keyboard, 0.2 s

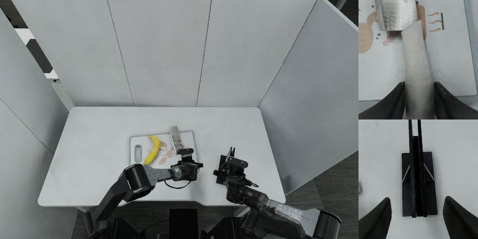R 242 891 339, 18 78 60, 95 2 -31, 52. L 49 1015 429, -5 86 51, 100 1 9, 29. Camera 1050, 1 82 57, 100 -2 0

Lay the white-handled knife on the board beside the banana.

R> x1 L> f1 x29
